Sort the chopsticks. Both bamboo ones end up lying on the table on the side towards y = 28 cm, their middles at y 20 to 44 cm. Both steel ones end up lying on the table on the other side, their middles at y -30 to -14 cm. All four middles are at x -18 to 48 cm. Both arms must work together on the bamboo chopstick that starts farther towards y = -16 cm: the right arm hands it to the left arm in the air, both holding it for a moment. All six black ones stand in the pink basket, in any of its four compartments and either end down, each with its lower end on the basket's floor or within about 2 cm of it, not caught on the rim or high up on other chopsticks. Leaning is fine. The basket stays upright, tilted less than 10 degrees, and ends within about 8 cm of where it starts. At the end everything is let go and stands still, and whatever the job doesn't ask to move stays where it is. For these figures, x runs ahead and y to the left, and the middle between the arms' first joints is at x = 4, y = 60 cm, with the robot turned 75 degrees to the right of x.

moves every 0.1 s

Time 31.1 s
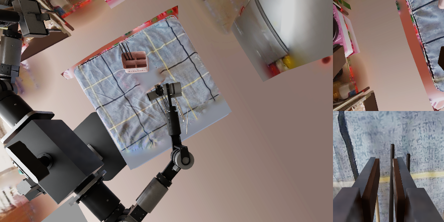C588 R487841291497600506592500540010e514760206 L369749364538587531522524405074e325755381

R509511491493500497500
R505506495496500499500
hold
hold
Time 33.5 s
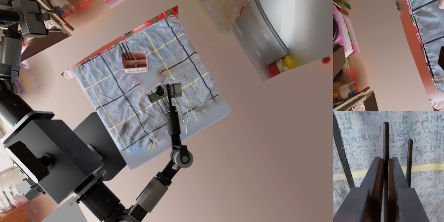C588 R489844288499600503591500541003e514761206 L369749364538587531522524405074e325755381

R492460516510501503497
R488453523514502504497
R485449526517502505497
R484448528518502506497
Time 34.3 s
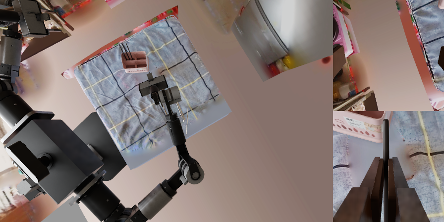C588 R475800311485585551594496534003e523750199 L369749364538587531522524405074e325755381

R483449527518502506497
R483450528518502505497
R483455529518503506497
R482460529519503506497
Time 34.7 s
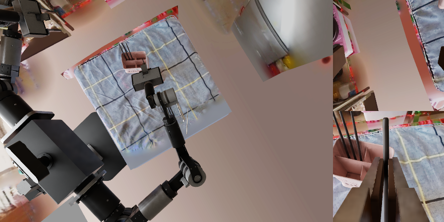C588 R467778325481564574596496528003e523749198 L369749364538587531522524405074e325755381

R481468529519502506497
R480474530519502506497
R480481531520503507497
R479485532521502507497
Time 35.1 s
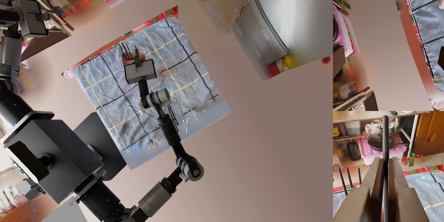C588 R459767339479535591597497523003e520757201 L369749364538587531522524405074e325755381

R480489529518502506497
R482491526516502506497
R487494518512501504497
R492499510506501503497
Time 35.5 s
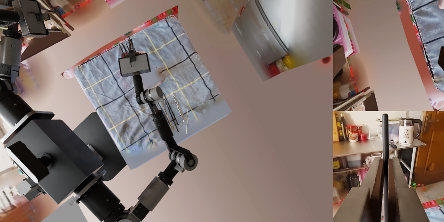C588 R452763349480513597598499521003e513770206 L369749364538587531522524405074e325755381

R497499505
hold
hold
hold
R500505500
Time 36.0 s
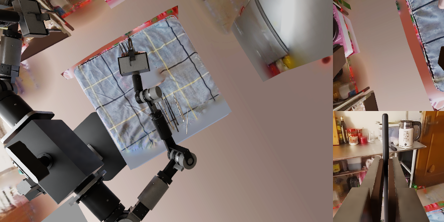C588 R452763349480512597598500520003e511772206 L369749364538587531522524405074e325755381

R500510500
R499521500499500500497
R499531501
R500536501498500499497
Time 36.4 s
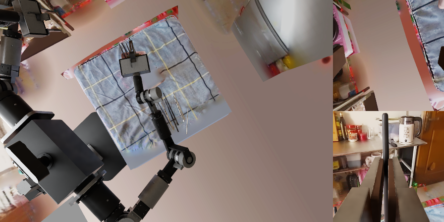C588 R452773350480513597598500520003e510779205 L369749364538587531522524405074e325755381

R500538500
R499538501498500500497
R499539501
R500534500498500500497
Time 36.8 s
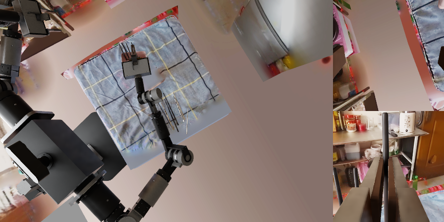C588 R451789350480515597598500520003e508786204 L369749364538587531522524405074e325755381

R500531500e497509498
R499521501
R500513500
R500506500499500499517
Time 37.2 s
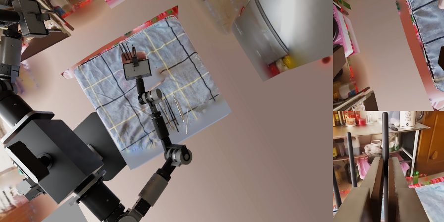C588 R451797350480517597598500520008e507789203 L369749364538587531522524405074e325755381

R500503500499500499517
R500500500500499500506
hold
Re498504499
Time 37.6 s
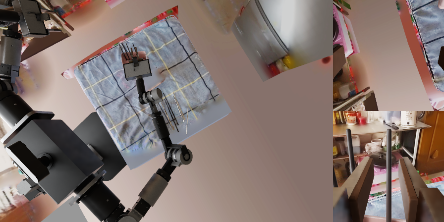C588 R451798350479517596598499521019e508788204 L369749364538587531522524405074e325755381

Re498505499
hold
hold
R502500492497500499500
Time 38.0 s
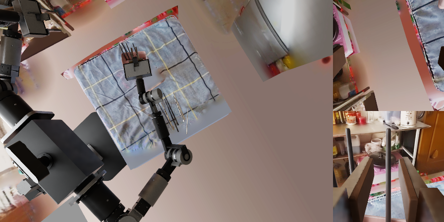C588 R451798350479517596598500521019e507789203 L369749364538587531522524405074e325755381

R503499483494499498500
R508499467489498496500
R513500454484498494500
R518506454481497493493
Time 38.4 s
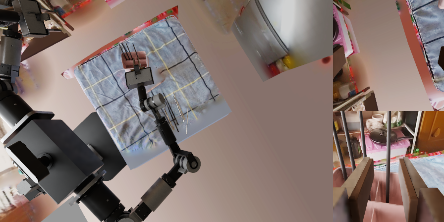C588 R454799336479535591597498523019e519778198 L369749364538587531522524405074e325755381

R521514456479496492493
R525522462478496492500
R528529467478496492500
R529533469478496492500
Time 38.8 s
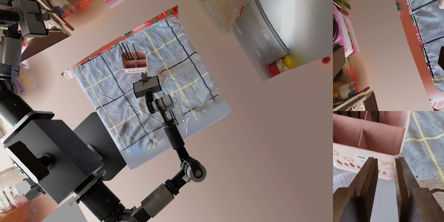C588 R467812316481571568595495531013e526761194 L369749364538587531522524405074e325755381

R529535470477496492500
R529535470477496493500
R528535470477496493500
R528536470477496492500
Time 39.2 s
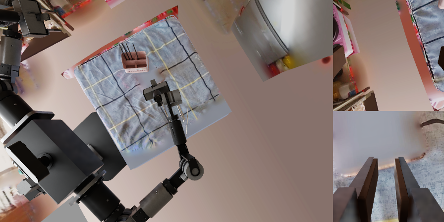C588 R482828302489592537592496538012e523757198 L369749364538587531522524405074e325755381

R527536471477496493500
R525533473478496494500
R523531475480496494500
R514522483486497496500
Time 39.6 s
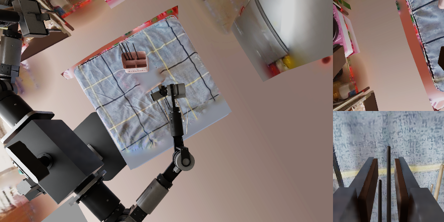C588 R494842290499600505590499543012e516758205 L369749364538587531522524405074e325755381

R506513490492498498500
R501506495497499500500
R498502500
R498501500
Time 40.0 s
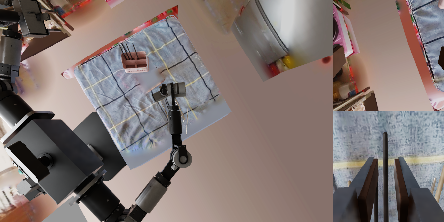C588 R495844289500600501590499544012e513759207 L369749364538587531522524405074e325755381

R498500500
R498500500
R497500500
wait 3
R500504500499499500500
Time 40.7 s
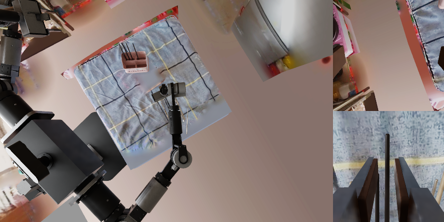C588 R495845289500600500590500545012e513759207 L369749364538587531522524405074e325755381

R500508500
R500510500
R500510500
R500508500
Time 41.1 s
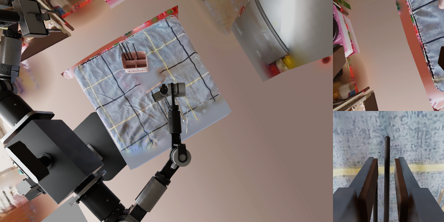C588 R495849289500600500589500545012e512761208 L369749364538587531522524405074e325755381

R500506499
R500504500
R500503500
R500501500500500500487
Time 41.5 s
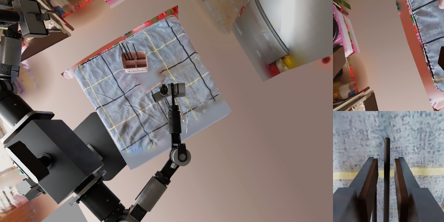C588 R495850289500600500589500545008e512762208 L369749364538587531522524405074e325755381

R500501500500500500487
hold
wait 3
R500496500
R500492500
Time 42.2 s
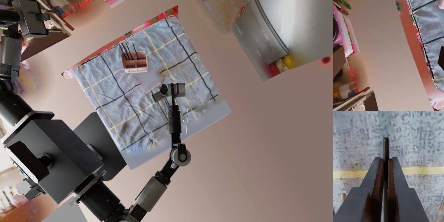C588 R495850288500600500589500545003e512762208 L369749364538587531522524405074e325755381

R497480505503500501497
R495469509505500502497
R491459516510501503497
R487451523514502505497
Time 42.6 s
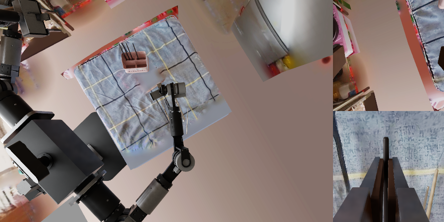C588 R492837293496600509589499545003e516757205 L369749364538587531522524405074e325755381

R486448525515502506497
R484447527517502507497
R484446527517502507497
R484446527517502507497
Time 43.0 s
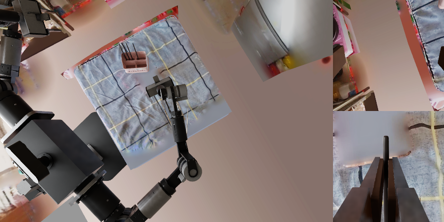C588 R483811306485592537591498541003e522750200 L369749364538587531522524405074e325755381

R483446527517501507497
R484447526517502506497
R484448527517502507497
R483448527517501507497
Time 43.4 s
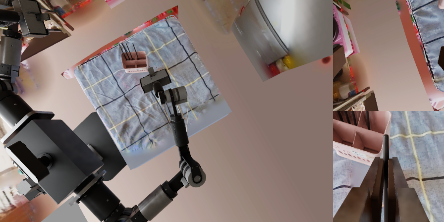C588 R476787319477576561592497538003e524748198 L369749364538587531522524405074e325755381

R482454528518502507497
R482459528518502507497
R482467529518502508497
R480472530519502508497
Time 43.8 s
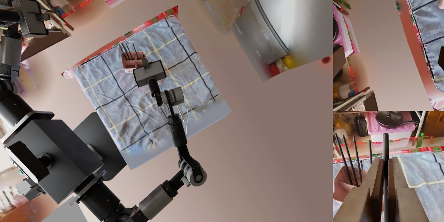C588 R469771331472555578594497535003e524751198 L369749364538587531522524405074e325755381

R479479531519502508497
R479484532520502508497
R480489529518501508497
R481492526516501507497
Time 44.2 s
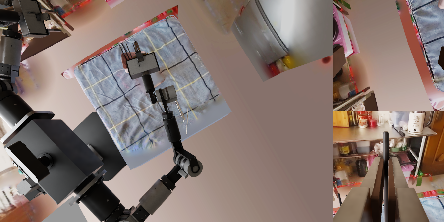C588 R459761346470522593595499531003e518764202 L369749364538587531522524405074e325755381

R487495518511501505497e487517508
R492498510506500503497
R497499504503500501497
hold
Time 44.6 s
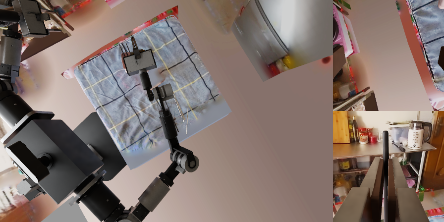C588 R456760350469512594595499531003e514769205 L369749364538587531522524405074e325755381

hold
hold
R500505501
R500510501
R500521500499500500497
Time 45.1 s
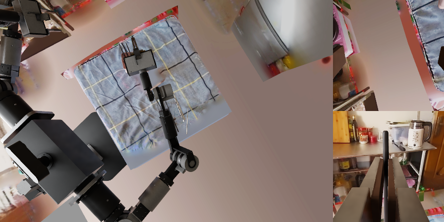C588 R456764350469512594595500531003e514771204 L369749364538587531522524405074e325755381

R500531501
R500536501498501500497
R499538501
R499537501498500501497
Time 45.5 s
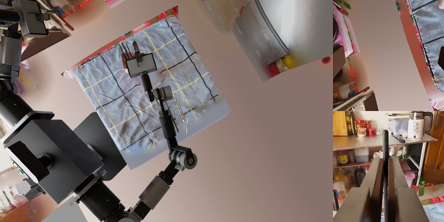C588 R456779351470514594595501530003e513779203 L369749364538587531522524405074e325755381

R500539501
R500535501
R499531500498500500497
R499521500
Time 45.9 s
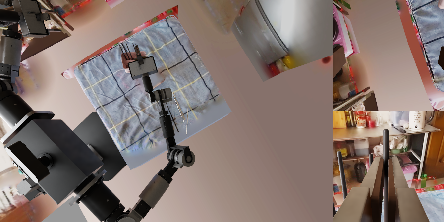C588 R456793351470516594595502530003e511784203 L369749364538587531522524405074e325755381

R500512500
R500507500500500500517
R499503500500500500517
R499501500500500500506
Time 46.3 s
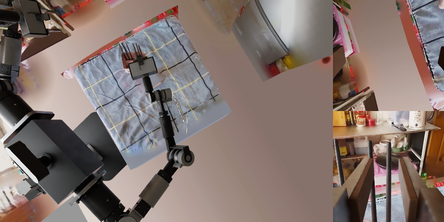C588 R456795351470517594595501530019e511786202 L369749364538587531522524405074e325755381

hold
hold
hold
R502500493497500499500
R505499486495499498500
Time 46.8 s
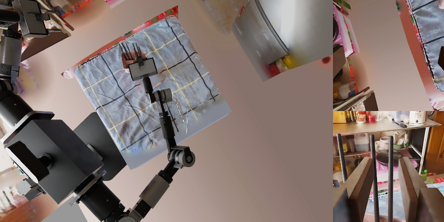C588 R456796349470520593595502530019e513784201 L369749364538587531522524405074e325755381

R511497472490499496500
R515500459485499494500
R519503457484499493493
R521509456482499492493
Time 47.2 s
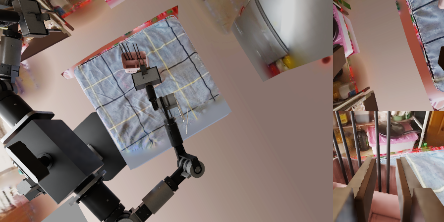C588 R461797334471541586595501532015e523774195 L369749364538587531522524405074e325755381

R522516459482498492500
R523523462481498492500
R524529464480498492500
R525532465480498492500
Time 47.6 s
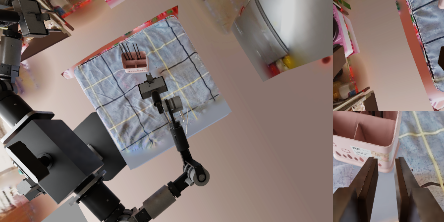C588 R473810314476572565594499535013e530762190 L369749364538587531522524405074e325755381

R525533465480498492500
R524533466480498492500
R523534466480498492500
R523533466480498492500
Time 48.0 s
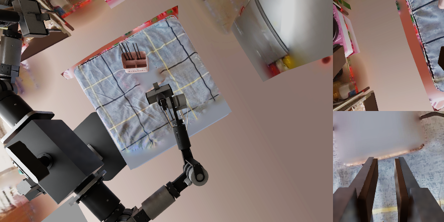C588 R484826297485591538592499538012e529758192 L369749364538587531522524405074e325755381

R524533466480499492500
R524533466480498492500
R521530469481498493500
R518527472483499493500
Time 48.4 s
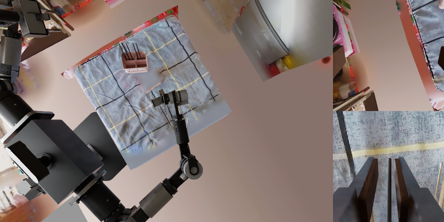C588 R494840282496600508591500541012e524757197 L369749364538587531522524405074e325755381

R512519481489499495500
R507511490494499498500
R503505495497499499500
hold
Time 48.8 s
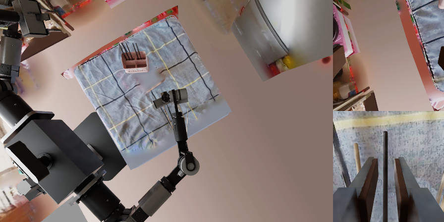C588 R497844278500600499591500542012e522758199 L369749364538587531522524405074e325755381

hold
hold
R502505494
R505509488
R506510488
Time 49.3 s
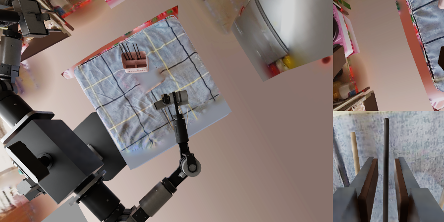C588 R498847275500600500591500542012e524759197 L369749364538587531522524405074e325755381

R505510489
R503508494
R501506498
R500504499
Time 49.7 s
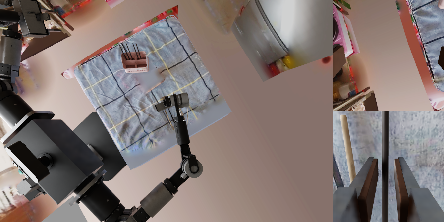C588 R499850273500600499591500542012e526761195 L369749364538587531522524405074e325755381

R500503500
R500502500501501500487
R500501500501501500487
hold
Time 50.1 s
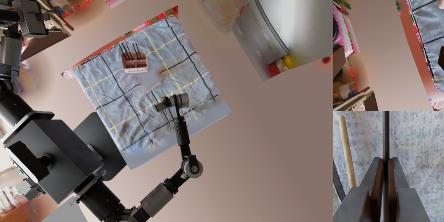C588 R499850273500600500591500541004e526761195 L369749364538587531522524405074e325755381

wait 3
R500496500
R500492500
R498480505502500501497
R495470511505500502497
